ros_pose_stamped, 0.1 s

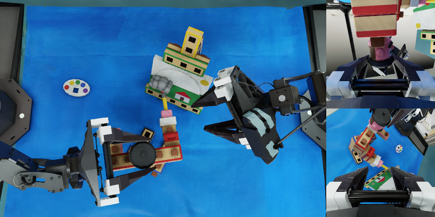R -50 -74 226, -8 77 -63, 71 49 51, 52. L -124 44 231, 17 -95 -25, 99 16 4, 49. Camera -163 15 770, 23 -1 -97, 0 -100 1
right_pose: {position: {x: -0.0504, y: -0.0739, z: 0.2262}, orientation: {x: -0.330, y: -0.841, z: -0.380, w: 0.199}}
right_gripper: {position: 0.0521}
left_pose: {position: {x: -0.1243, y: 0.0441, z: 0.2307}, orientation: {x: 0.520, y: 0.597, z: -0.383, w: 0.475}}
left_gripper: {position: 0.0491}

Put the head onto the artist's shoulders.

right_pose: {position: {x: -0.0502, y: -0.0738, z: 0.2261}, orientation: {x: -0.331, y: -0.841, z: -0.380, w: 0.199}}
right_gripper: {position: 0.0516}
left_pose: {position: {x: -0.1238, y: 0.0435, z: 0.2256}, orientation: {x: 0.520, y: 0.598, z: -0.380, w: 0.477}}
left_gripper: {position: 0.0061}
